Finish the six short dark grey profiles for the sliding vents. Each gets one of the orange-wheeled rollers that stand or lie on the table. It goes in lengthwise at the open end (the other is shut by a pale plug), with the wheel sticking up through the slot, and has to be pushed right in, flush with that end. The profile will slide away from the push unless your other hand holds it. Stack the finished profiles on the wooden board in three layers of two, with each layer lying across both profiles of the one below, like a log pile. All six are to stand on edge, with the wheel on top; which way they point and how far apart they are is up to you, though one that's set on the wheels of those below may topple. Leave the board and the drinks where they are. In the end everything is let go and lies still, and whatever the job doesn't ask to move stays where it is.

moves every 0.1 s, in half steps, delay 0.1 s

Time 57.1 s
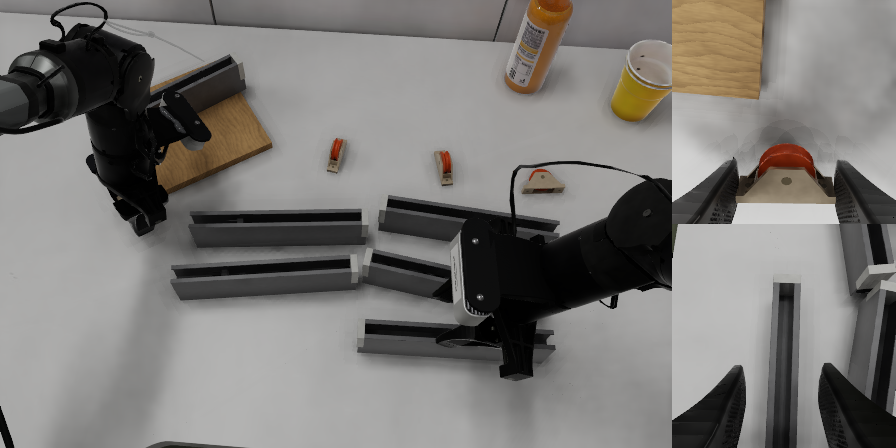C562 R526647300443582499501502600038 L441665340487599491559500419050

L496468504520472474490
L499482510524468472490
L500486518529464469490
L500484520532464471490
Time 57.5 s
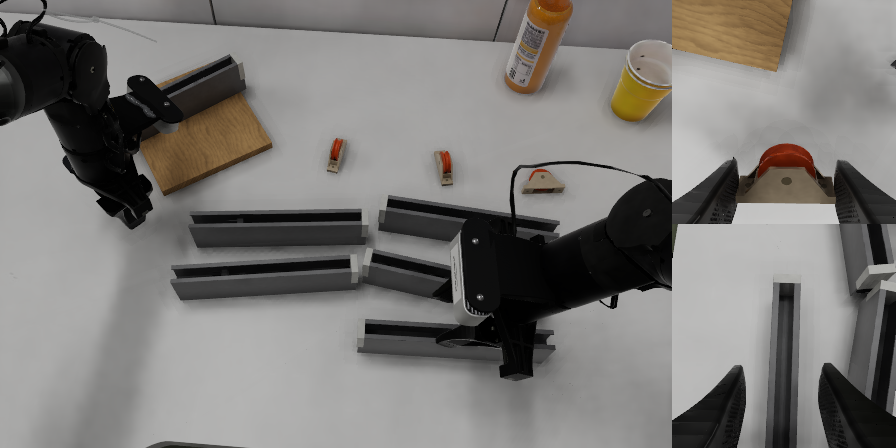C562 R526647300443582499501502600038 L439662339499600498570499429050

L500482520532462473490
L500480522532462473490
L498480522534462475490
L496480522534460475490
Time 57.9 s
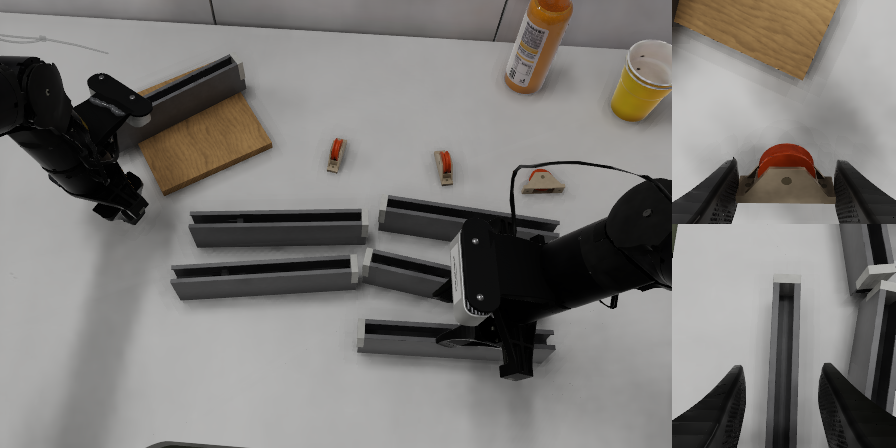C562 R526647300443582499501502600038 L438662340511599513583498444050

L494480523534460477490
L494480525534458479490
L492478527534458481490
L490478527535458483490
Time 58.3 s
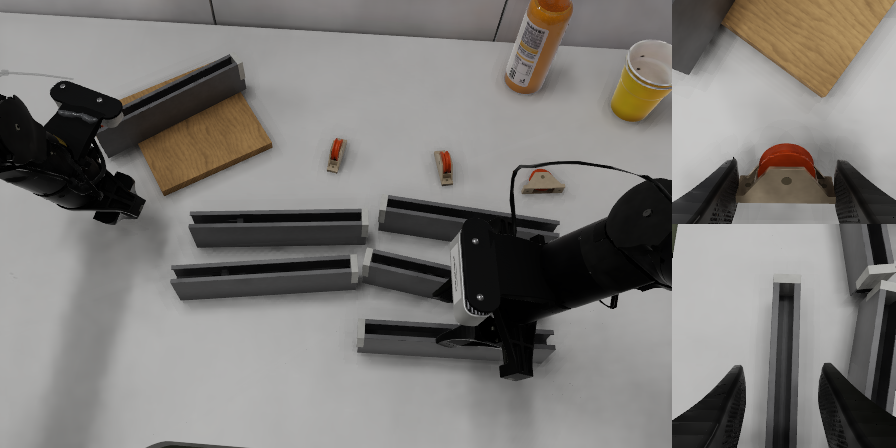C562 R526647300443582499501502600038 L437662342516594531592497462050

L488476527537456485490
L486476527537456487490
L484476528537456489490
L488476527537458491490
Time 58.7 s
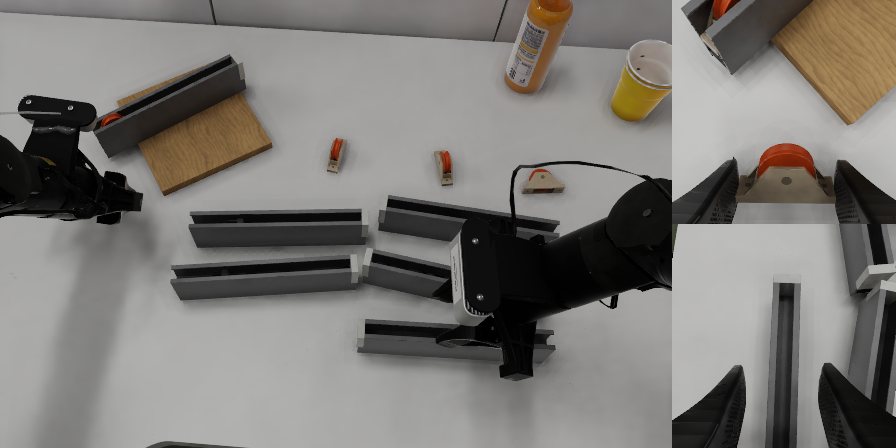C562 R526647300443582499501502600038 L434662344512587549599495484050

L488474527540458494490
L486474525540458496490
L482474526540458500490
L480478524538458503490
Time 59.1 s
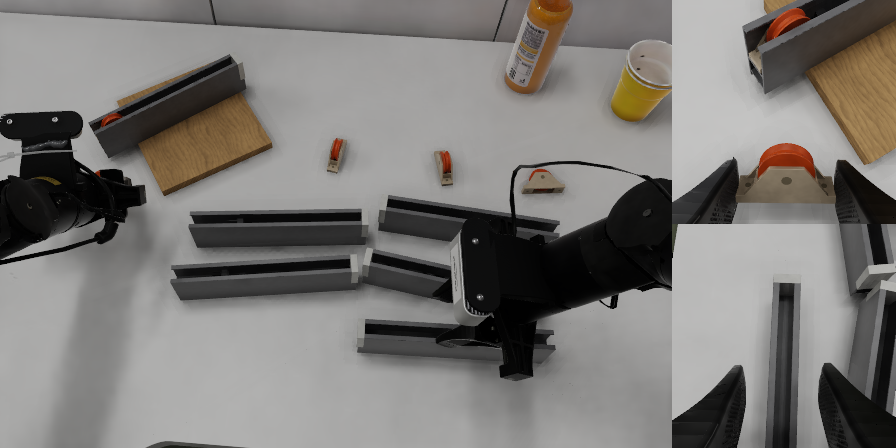C562 R526647300443582499501502600038 L432661346501576565600495505050

L478482522537460509490
L478482520537460511490
L478482520537462515490
L478482518538462517490
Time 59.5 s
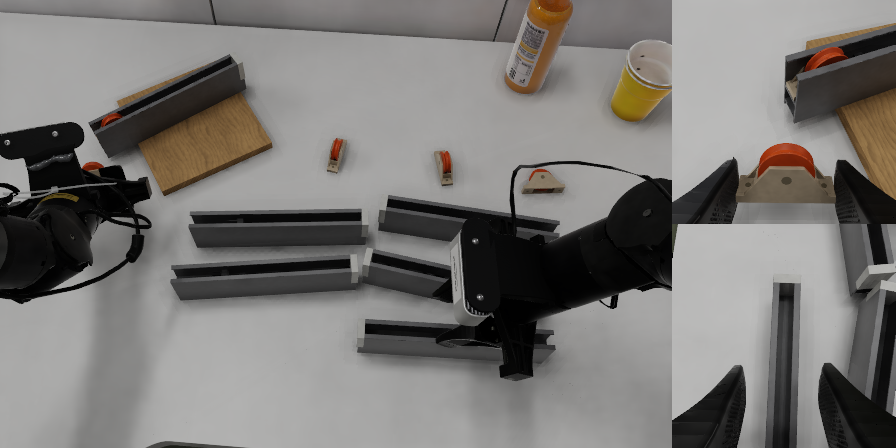C562 R526647300443582499501502600038 L429660349482562576597498524050

L479486516536466519490
L483488516534470517490
L489498515525480512490
L495506514519486506490
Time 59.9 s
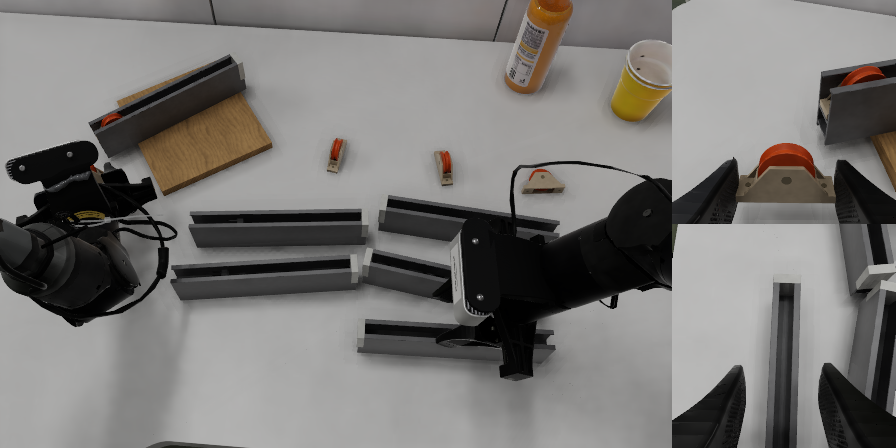C562 R526647300443582499501502600038 L426661350463547580592504540050

L499504512512492501490
L503504512510496499490
L503504510508498497490
L505504510508498497490
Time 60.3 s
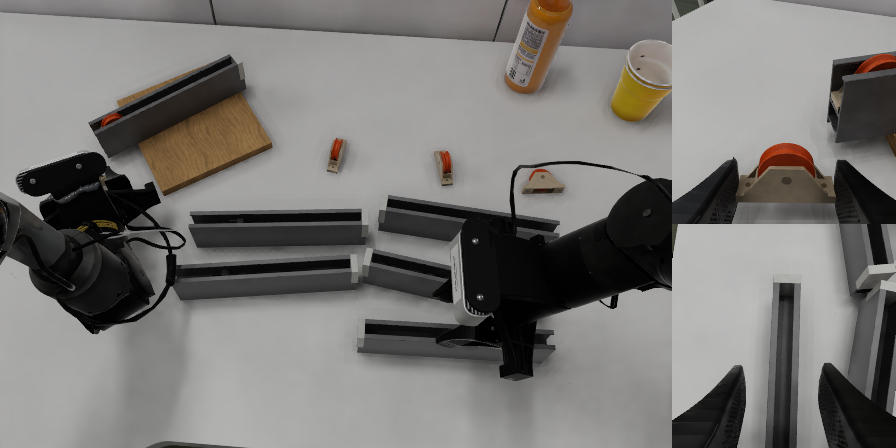C562 R526647300443582499501502600038 L425665350459543580590505543050

L507502511508500497490
L507498511508500499490
L507498513508500499490
L507500513508500499490
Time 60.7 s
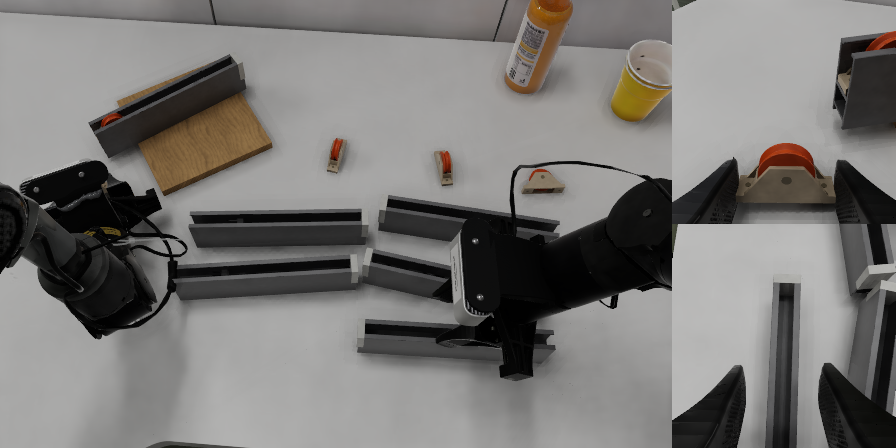C562 R526647300443582499501502600038 L424667350458543580590505544050

L507496513508500497490
L507492511506500497490
L509492509
L509492509
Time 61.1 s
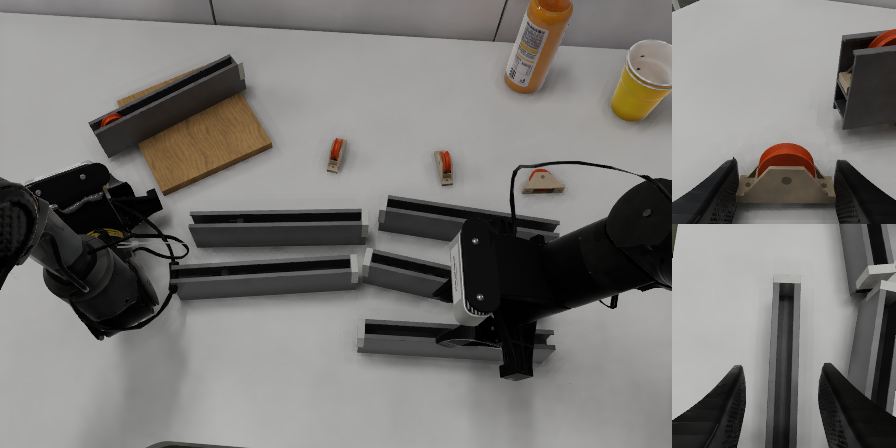C562 R526647300443582499501502600038 L424668351458541581589504545050

L507492509
L507492509
L507492509
L507492509
L507492509
L507494507
L504496504
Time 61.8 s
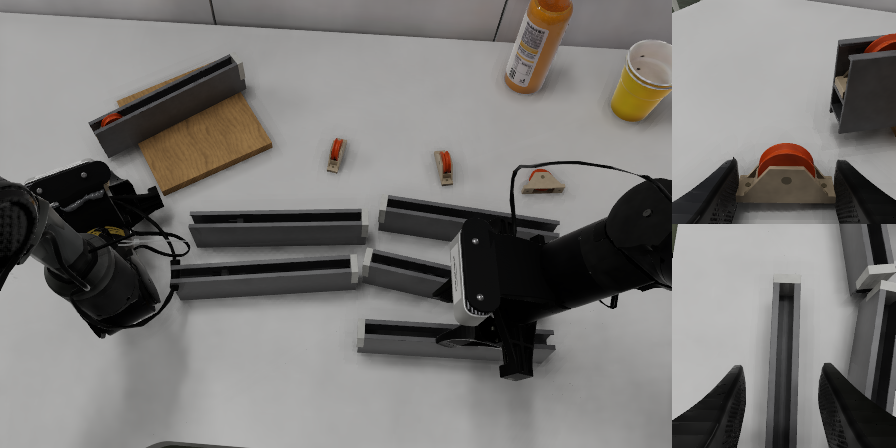C562 R526647300443582499501502600038 L425668351458541581589503545050

L504498502
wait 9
L500502500
L500506500
L500510500
L498514500
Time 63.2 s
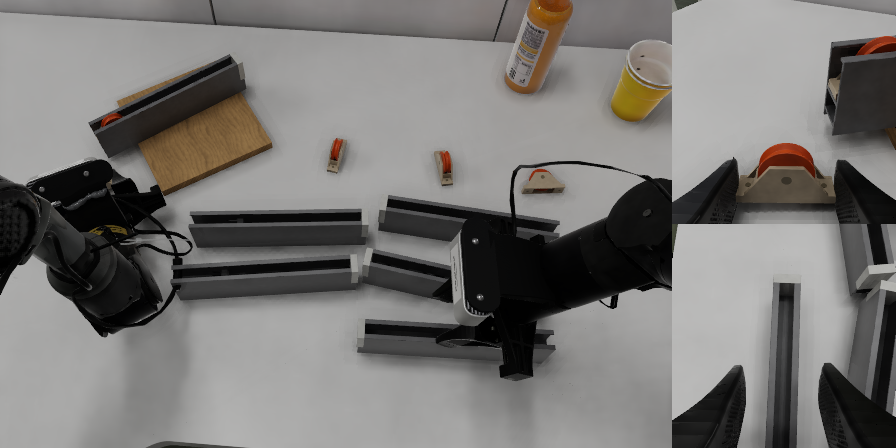C562 R526647300443582499501502600038 L425668352458541581590503544050

L500512500
L500516500
L500520498
L500520496
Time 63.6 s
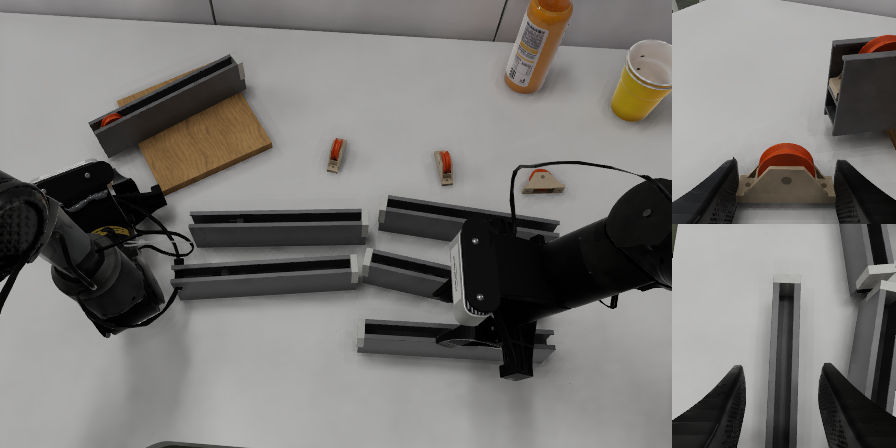C562 R526647300443582499501502600038 L425668352458539582589502545050

L500500500500500500490
hold
hold
hold
R487500513 L500502500500500500520
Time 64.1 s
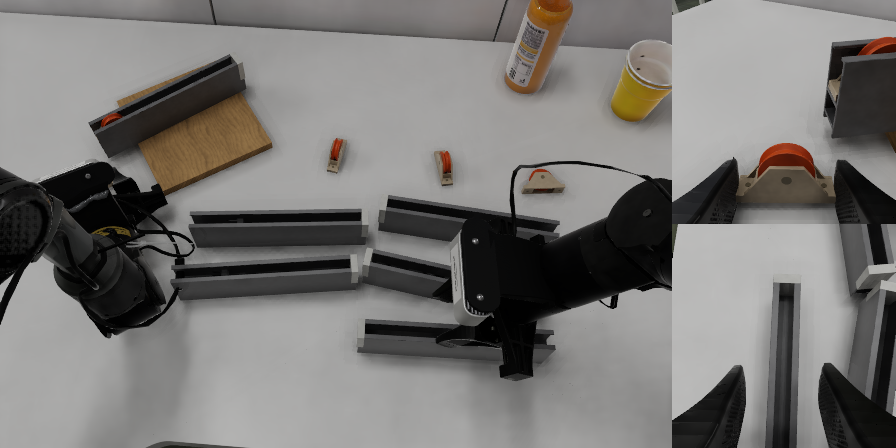C562 R526647300443582499501502600038 L425668353458538582589501545050

R472500525 L500502500500500500520
R454502542 L500502500500500500517
R440506552498498498500
R437508558
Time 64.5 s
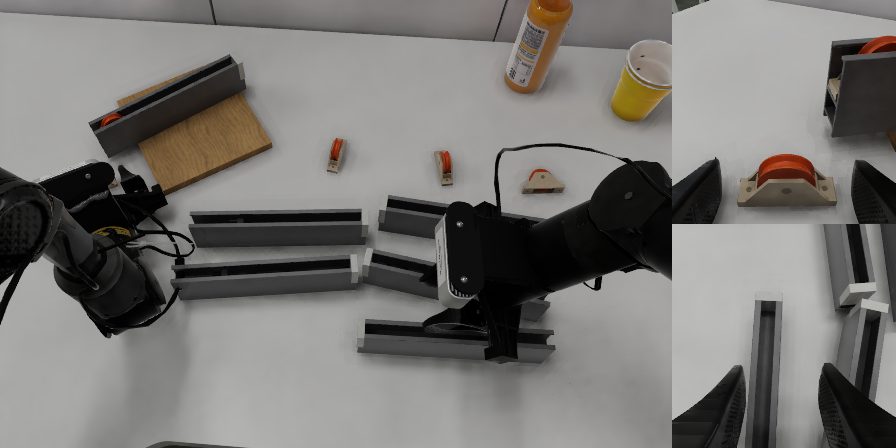C562 R521646304442582499501501600038 L425668353458538582589501545068

R437508560 L500490500
R437508560498498498500 L500480500
R435510560 L500470500
R455510538 L500474500
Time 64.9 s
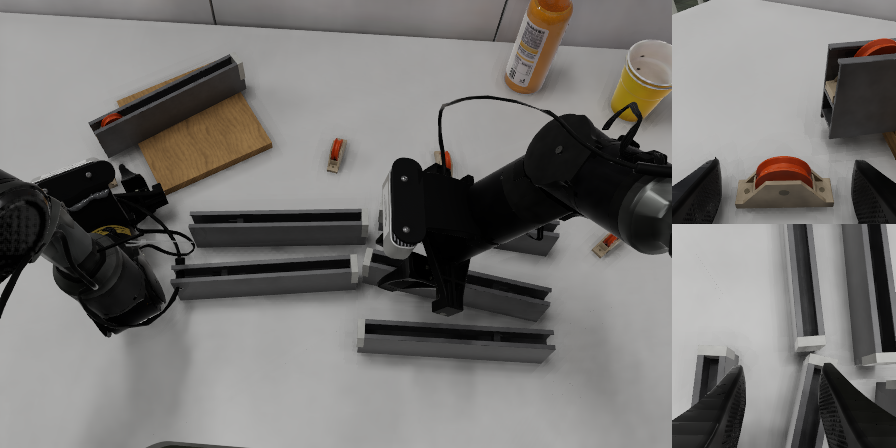C562 R511646315442581499500501600038 L426667353458538582589501545068

R455510534 L498462496
R449510539496496496500 L495448494496500500500
R438508550498496496500 L495436494
R455508532 L493454495
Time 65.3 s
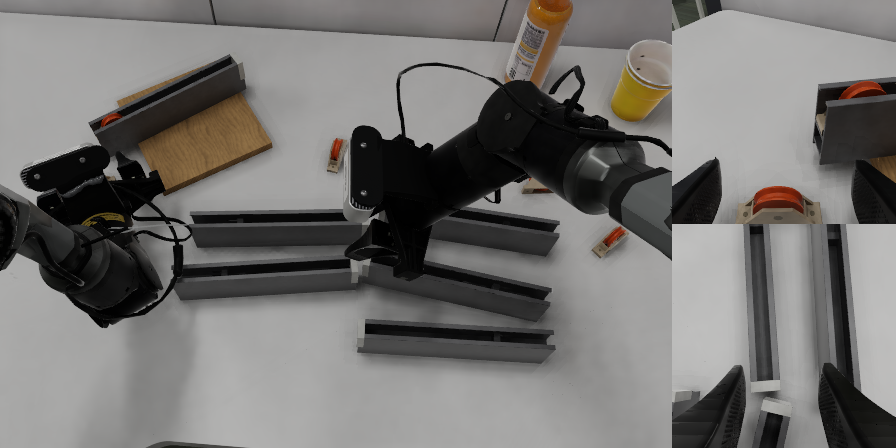C562 R503646324442582499499501600038 L426660354459538583590501544068

R455514534 L491470493490508499500
R453518536496496498500 L491480493484512497500
R451518539 L491484493482514498500
R464522525 L493490495476522498500
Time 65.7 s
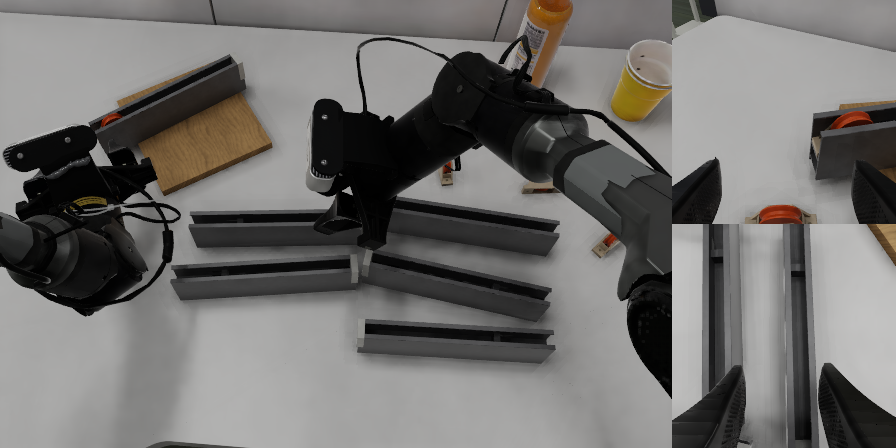C562 R495647331442582498498501600038 L426655353463543582591501541068

R475526514 L493498495470530499500
R486522505 L493502495466536501500
R492516499 L495504492466540503500
R494510497 L497502492466542505500
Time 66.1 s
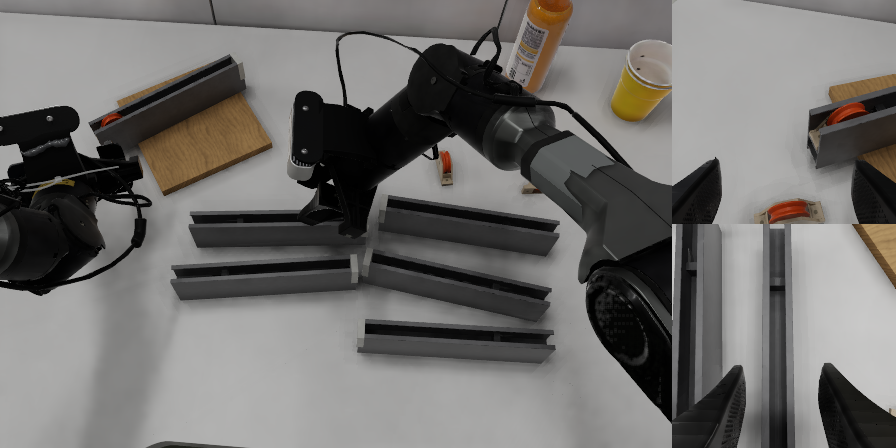C562 R492650334442582497498502600038 L425654353476557579596504527068

R496508496 L497502492468544505500
R496508496 L500498496470544507500
R496508496 L498496498472546506500
R496508496 L498494498475546508500
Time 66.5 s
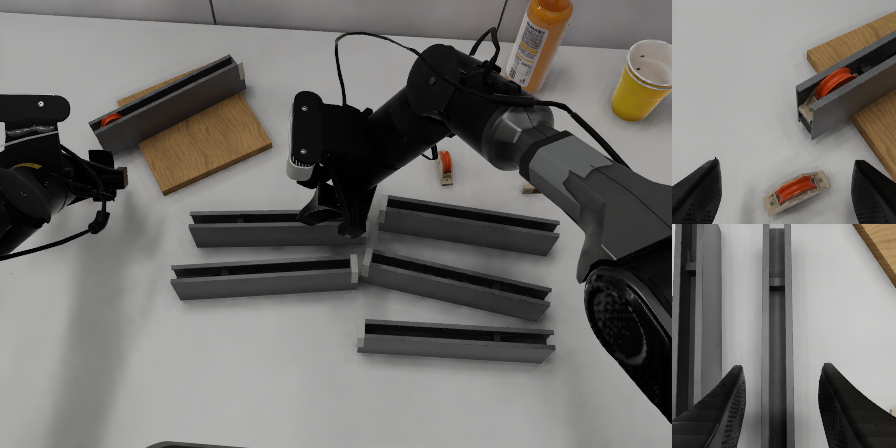C562 R491650334442582497498502600038 L425656352492571570600508503068

R496508496 L498494496477546508500
R495508494 L497494494477546510462
R495508494 L496494496477548510462
R498508496 L495496494479548510476
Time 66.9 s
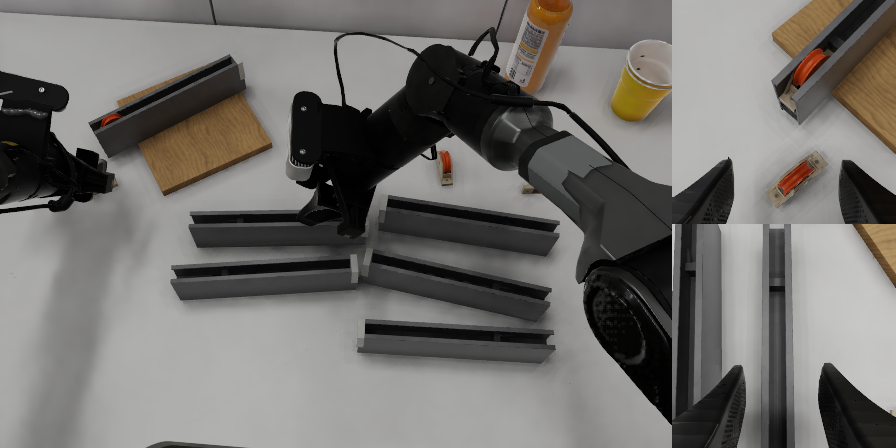C562 R491650334442582497498502600038 L425656351506580560597510477045

R498506498 L495498494479548510495
R498506498 L495504492477546510500
R498506498 L495504490477546510500
R498506496 L493504491477546512500
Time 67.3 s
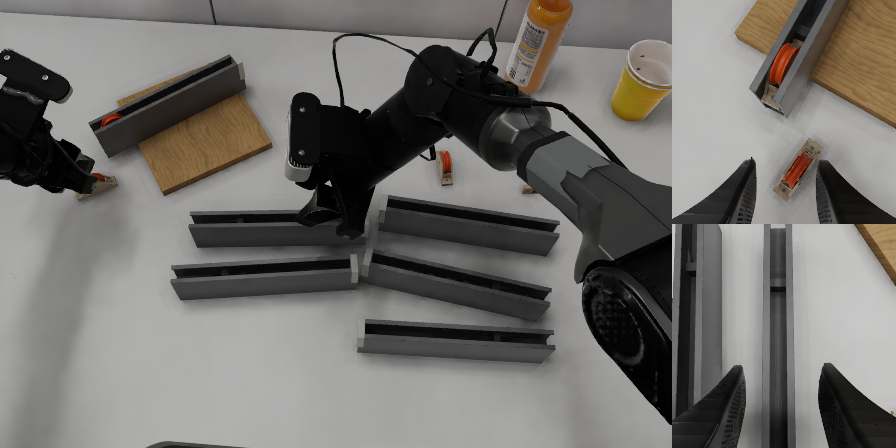C562 R491650334443582497498502600038 L425655351517586548587510452031

R498506496 L493504491477548512500
R500504498 L493504491477548510500
R500504498 L491504489477548510500
R500504498 L491504489477546510500
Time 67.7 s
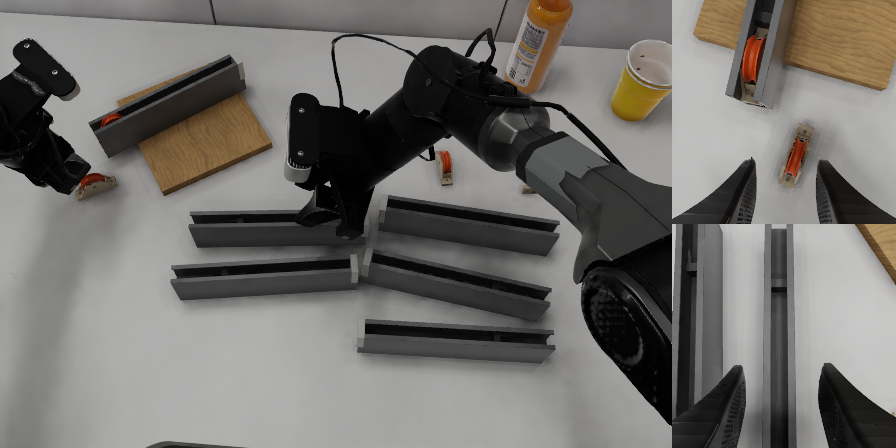C562 R491650334443582497497502600038 L425655351523592532571507430031

R500504498 L491504487477546510500
R500504498 L491510489481540508500
R500504498 L491516487483534508500
R500504498 L493516489486524505500
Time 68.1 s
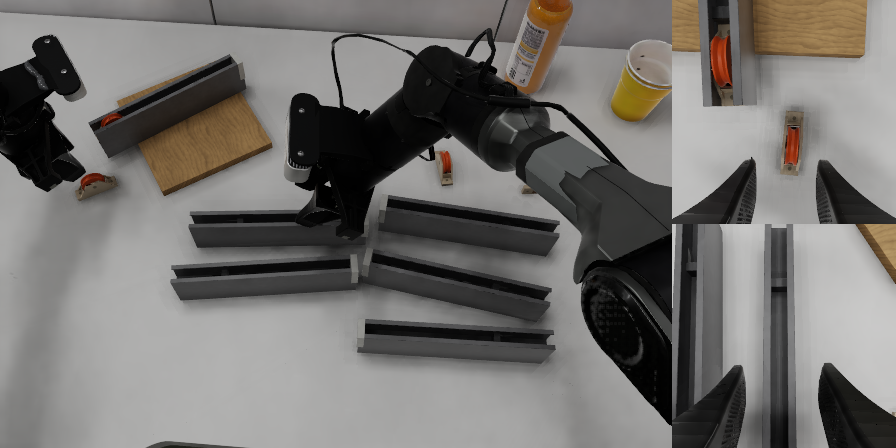C562 R491650334443582497497502600038 L424656350524596517552502414031

L493516493490514503500
L495516494494508501500
L495518494496506500500
L495514494
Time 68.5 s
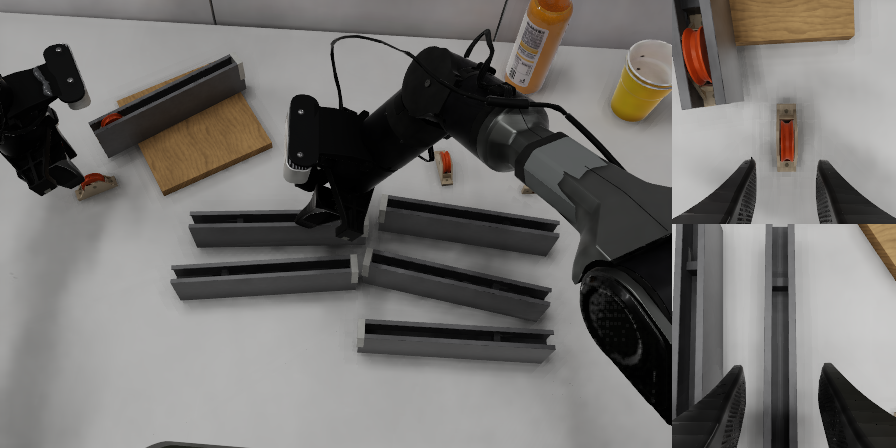C562 R491651334443582496497502600038 L424659349524597511545499410031

L496508496
L496504498
L496502498
L496502498
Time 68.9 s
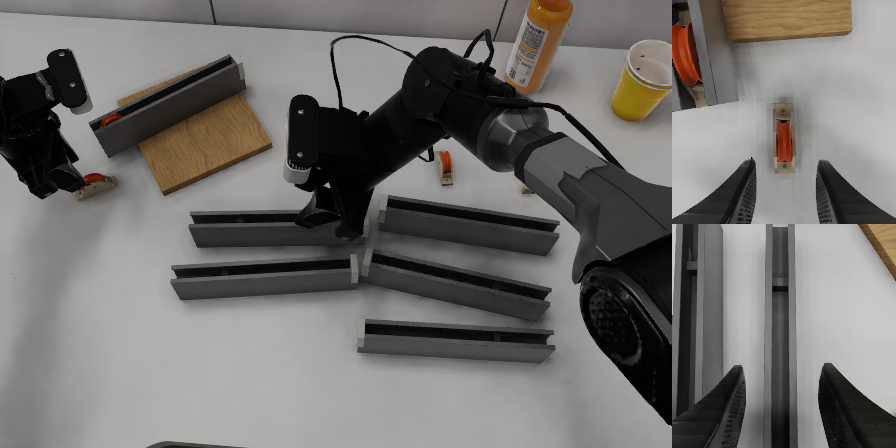C562 R491651334443582496497502600038 L424660349524597510543498410031

L496502498
L496502498
L496502498
L496502498
L496502498
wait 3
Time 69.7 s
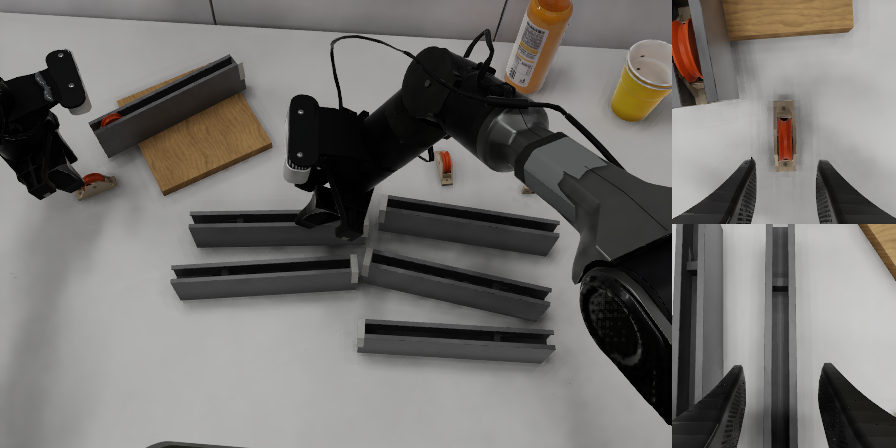C562 R491651334443582496497502600038 L423660349524597510543498410031

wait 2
R500510500500500500495 L500508498
R500518498500502500495 L500516498500498500500
R500532498 L498530498500496500500
R498538500 L498536500
R496530504 L500532502502494500500
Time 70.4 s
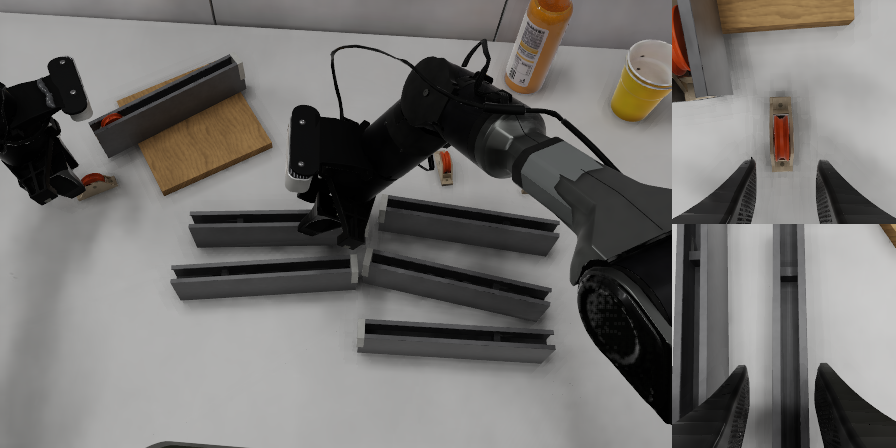C562 R491654332444583495498505600034 L423663348523597509543498410031

R495526507 L500526502
R495520507 L502520502
R497518506 L502516502
R496518504 L502514502
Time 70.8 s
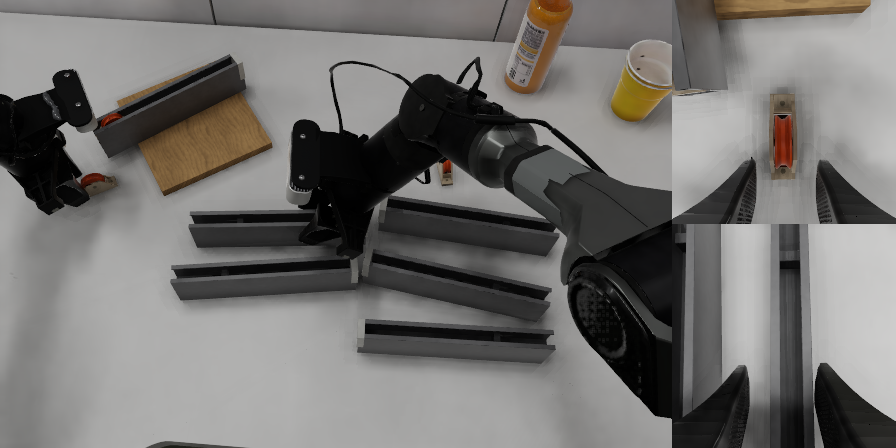C562 R491659332444583495498505600034 L423667348523597510545498411031

R496514504 L502512502
R497514506 L502512502
R497514506 L502514500
R496510504 L502512500
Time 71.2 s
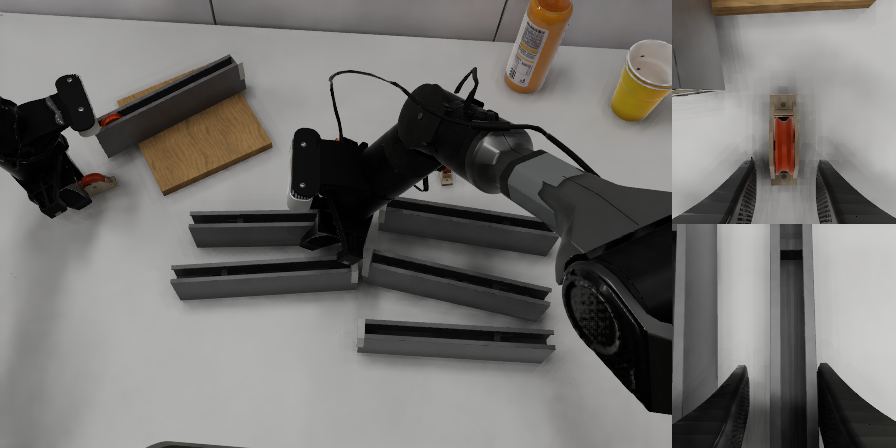C562 R491662332444583495498505600034 L423669348523597510545498411031

R496506504 L502508500
R496500504 L502502502
R497498506
R497498506
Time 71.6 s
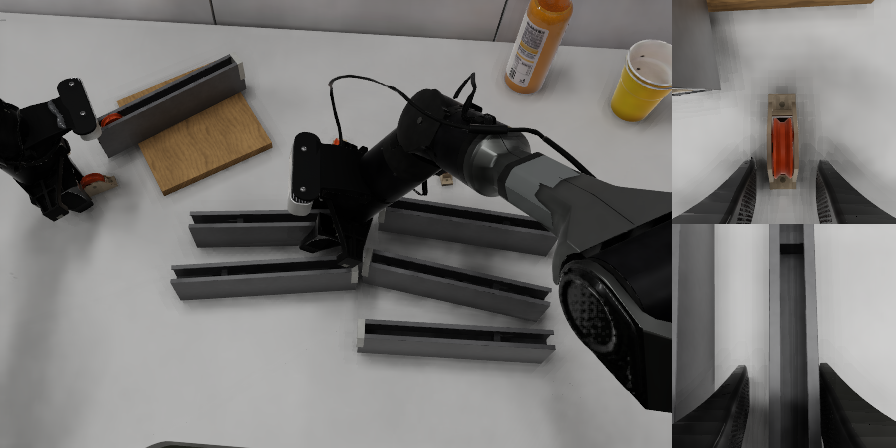C562 R491664332444583495498505600034 L423670348523597510545498411031

R496498504
R496498504
R497496506
R497496506
R496496504
R497496506
R497496506
R496496504
R497496506
R497496506
R497496506
R497496506
R497496506
R499496506
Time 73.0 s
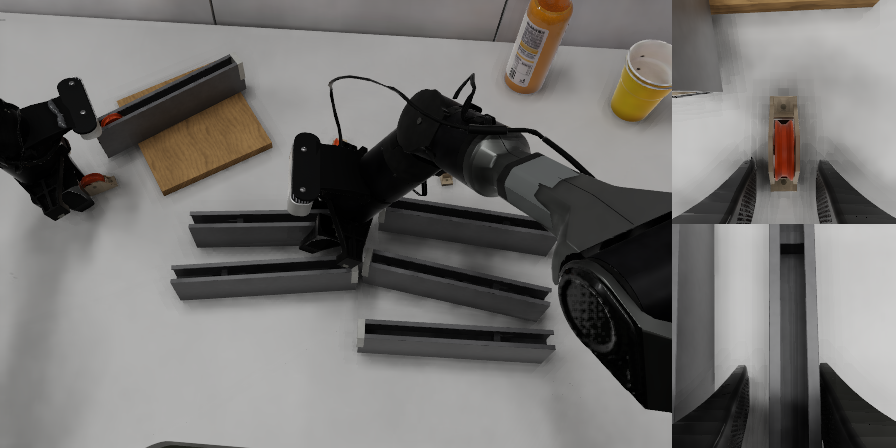C562 R491664332444582495498504600034 L423670348523597510545498411031

R498498504
hold
hold
hold
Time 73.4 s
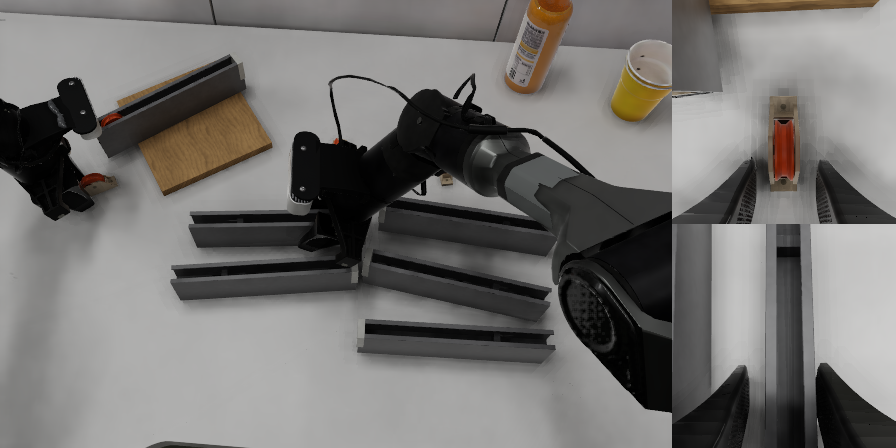C562 R491664332443582496498504600034 L423670348523597510545498411031

hold
R500498500502502500467 L500500500498500500470
R500498500500502500467 L500502500498500500470
R500500500500500500480 L500500500500500500484
R500500498500500498480 L500500502500500500488
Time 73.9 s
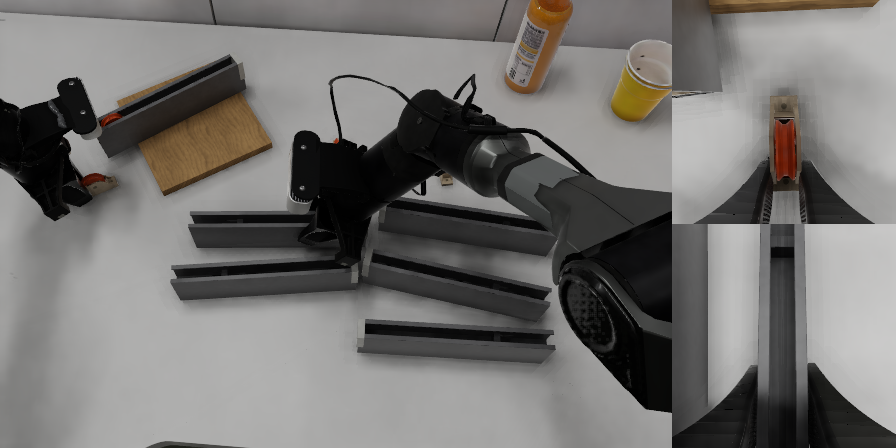C562 R491664333443582497498503600021 L423670348523597510545498411014

R500498498500500500480 L500500500500500500488
L500500500500500500488
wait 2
L500488500
L500476500
L509454493498504500490
L517434488496506500490
L538440474494510501490
L559456463494512501490
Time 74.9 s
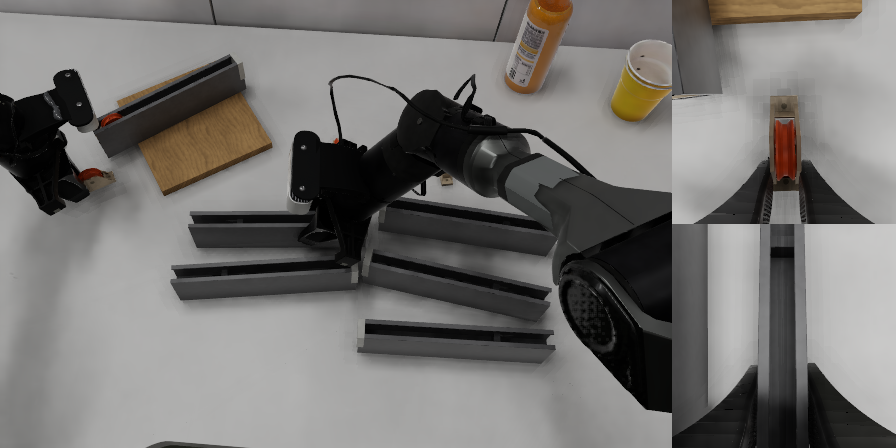C562 R491664333443582497499503600021 L424665347524597509545497411014

L555474463494510501490
L560486456494510499490
L558490455494508499490
L558492455494508501490
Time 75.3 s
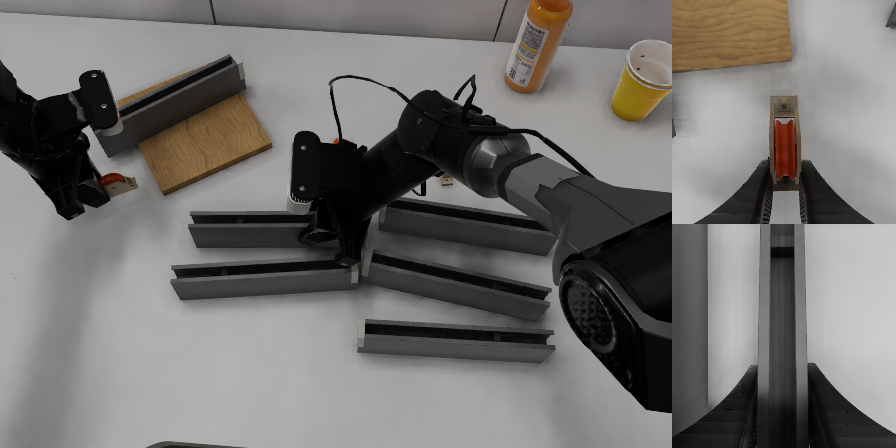C562 R491664333443582497499503600021 L433661342525597505540494408014

L545492468496506500490
L538494476498506500490
L530494481
L526496482
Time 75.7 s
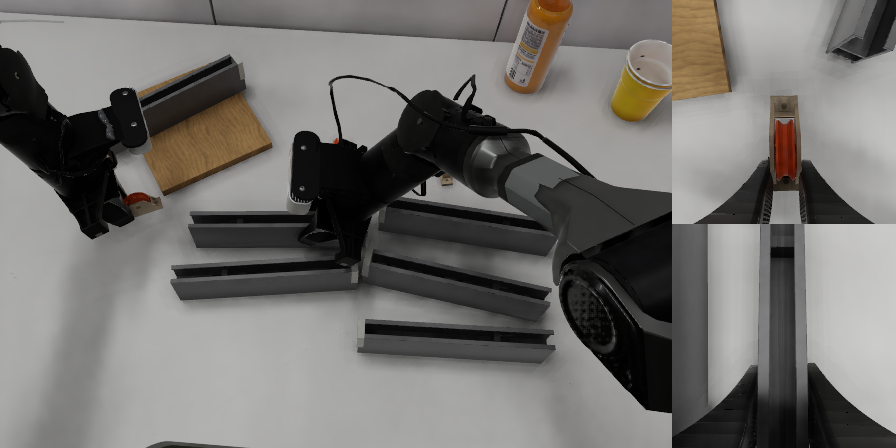C562 R491664333443582497499503600021 L441661336525597500536491407014

L523496486500502500490
L519494490
L519494492500502500490
L517494492
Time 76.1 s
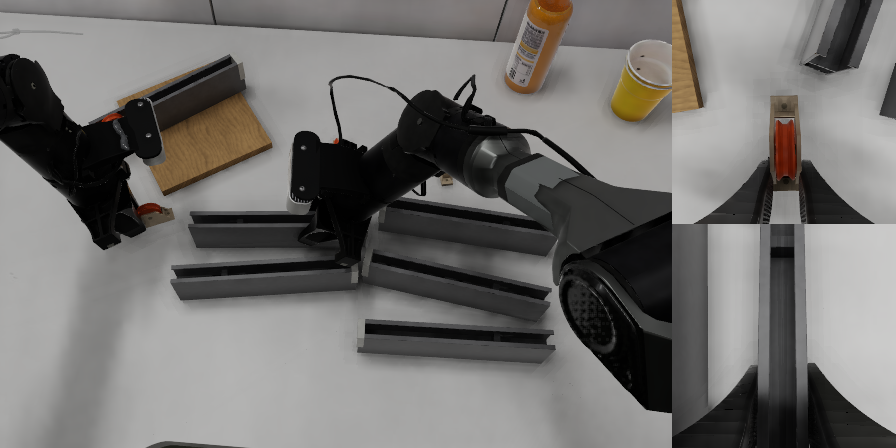C562 R491664333443582497499503600021 L444662333525597499535490407014

L515498493
L513500493502502500490
L512498497
L508496499
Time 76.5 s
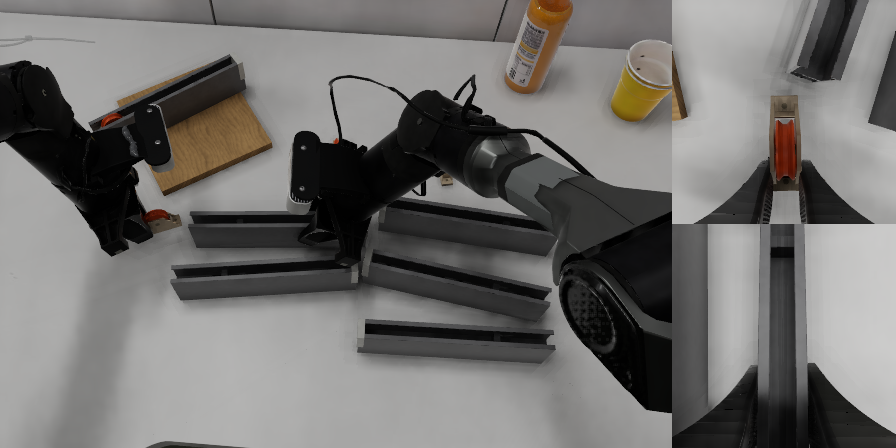C562 R491664333443582497499503600021 L446662331525597498534489406014

L506494501
L504494502
L504492502
L504492502
L504494502
L502494502
L502494502
L502494502
L502494502
L502494502
L502496502
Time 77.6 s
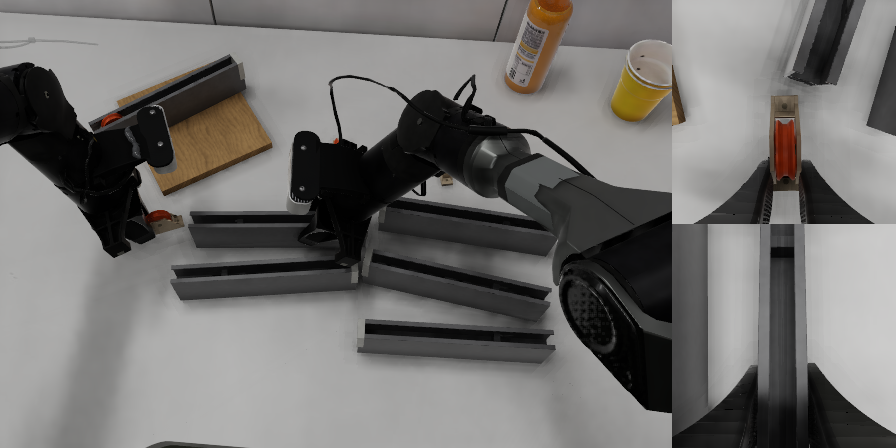C562 R491664333443582497499503600021 L447662331525597499533490406013

L502496500
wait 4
L504500500500502500490
L506500497500504500490
L508500497500506500490
L508500497500508500490
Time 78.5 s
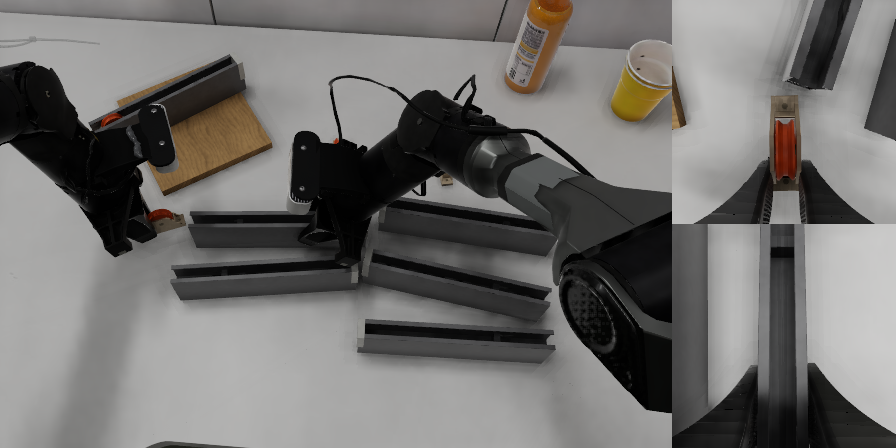C562 R491664333443582497499503600021 L447662331525597499533491406013

L508500499502512500490
L508500499504514500490
L512500497504522500490
L514500497506526501490
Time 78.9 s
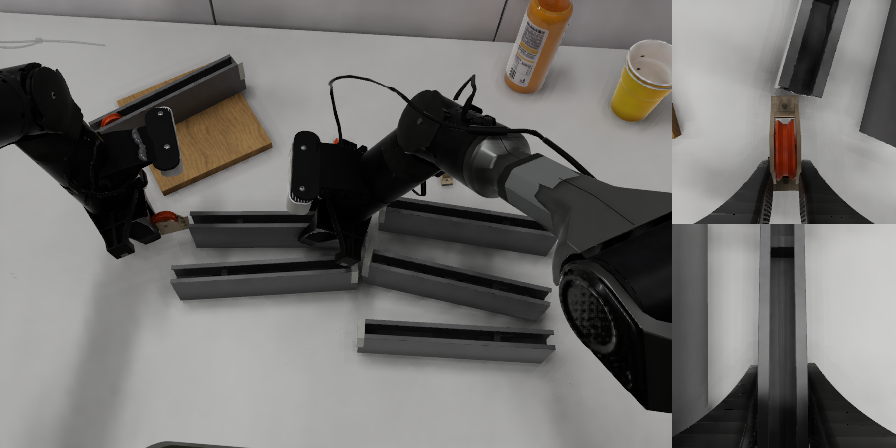C562 R491664333443582497499503600021 L449662331525597499528491404013

L512500497506526501490
L510500499506522499490
L506502503506524501490
L505502508504526502490
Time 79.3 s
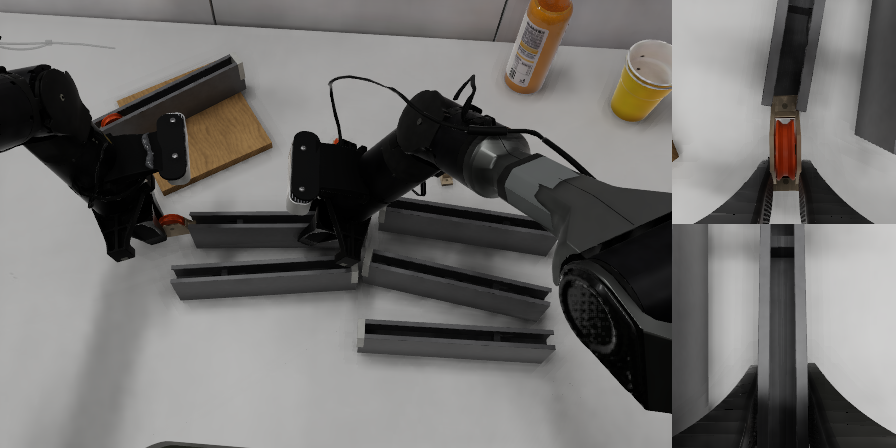C562 R491664333443582497498503600021 L451662331525597499517494402013

L505500512504526502490
L503502514504528502490
L501504508502520502490
L501504506500512502490
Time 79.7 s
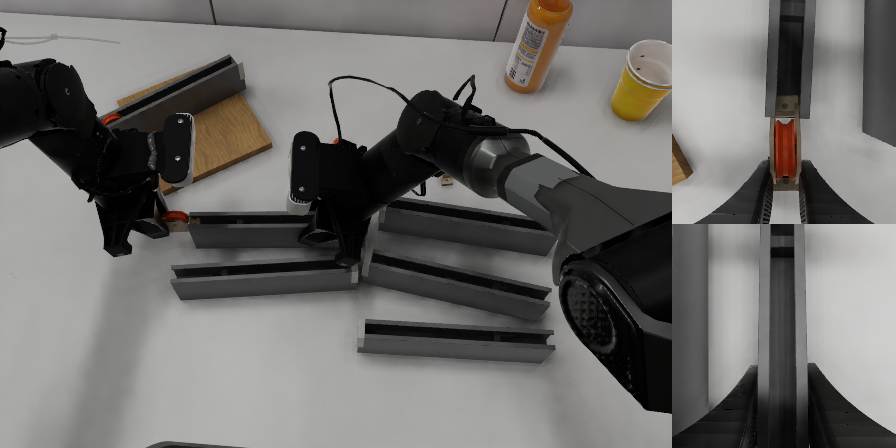C562 R491664333443582497498502600021 L451661332525597499505497400013

L500506502500506502490
L500510502
L500516502
L502520502
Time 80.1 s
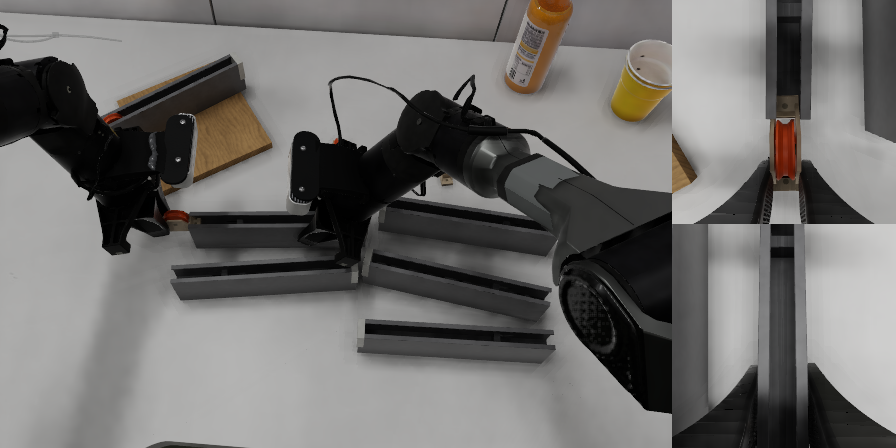C562 R491664333443582497498502600021 L452662333525597499503498400013

L502520500
L506520499
L508518499
L512516499
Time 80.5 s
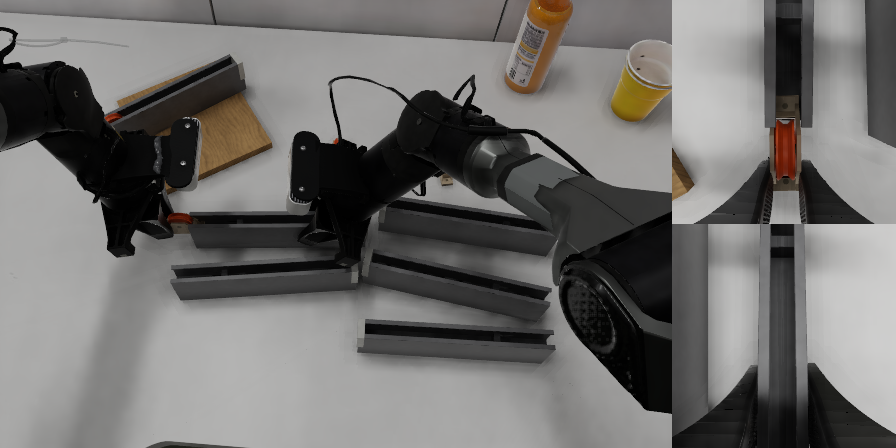C562 R491664333443582497498502600021 L452663333525597499502498400013

L514512499
L514508501
L514508501
L516508503
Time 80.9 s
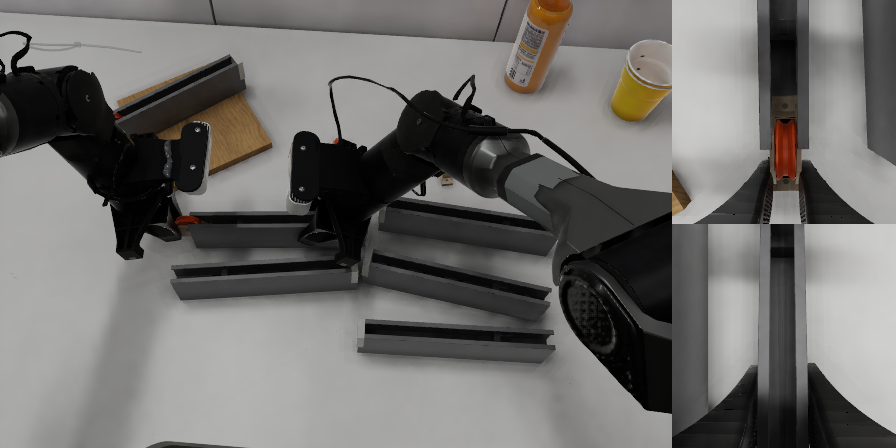C562 R491664333443582497498502600021 L455664332525597498501498400013

L514506503
L510506503
L508506503
L504506504
